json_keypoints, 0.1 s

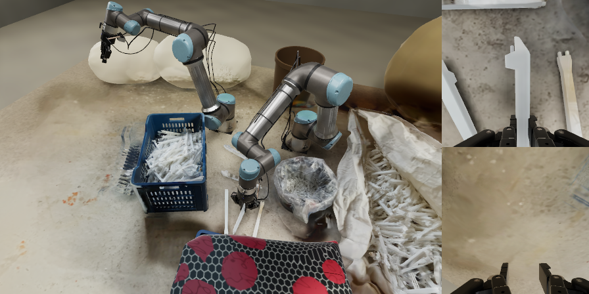R 122 -984 392, 31 -38 -87, 65 76 -10, 42. L 581 66 52, -1 0 -100, 6 100 0, 17. Camera 1148 168 1066, -64 -25 -72, -36 93 0
{"right": {"points": [85.1, -938.9, 496.6, 102.1, -1008.0, 395.2, 142.2, -960.9, 388.8]}, "left": {"points": [582.0, 65.9, 171.6, 582.4, 84.2, 51.6, 580.1, 47.7, 51.6]}}

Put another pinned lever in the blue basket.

{"right": {"points": [85.2, -938.9, 496.6, 102.3, -1007.9, 395.1, 142.1, -961.1, 388.8]}, "left": {"points": [582.5, 65.3, 175.6, 582.8, 75.2, 55.6, 581.5, 55.1, 55.6]}}
